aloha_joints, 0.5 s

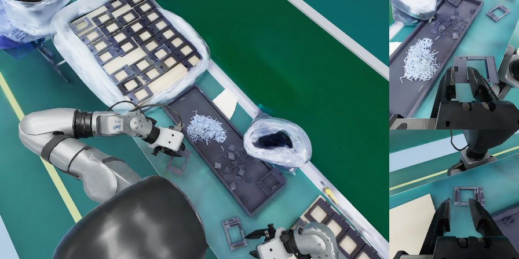R joints -89 -62 124 25 45 -74 82, 149 -181 54, -67 24 -70, 34 94 -1, 34. L joints 64 77 51 -55 -54 26 -27, 150 142 73, 37 -60 -71, -85 -52 -1, 24. Camera 107 16 663, 19 25 -95, 80 -61 0
[1.110, 1.342, 0.889, -0.961, -0.936, 0.461, -0.477, 0.30, -1.559, -1.084, 2.167, 0.437, 0.792, -1.292, 1.430, 0.42]

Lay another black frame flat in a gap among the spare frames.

[1.096, 1.346, 0.890, -0.925, -0.954, 0.449, -0.453, 0.15, -1.559, -1.084, 2.167, 0.437, 0.792, -1.292, 1.430, 0.43]
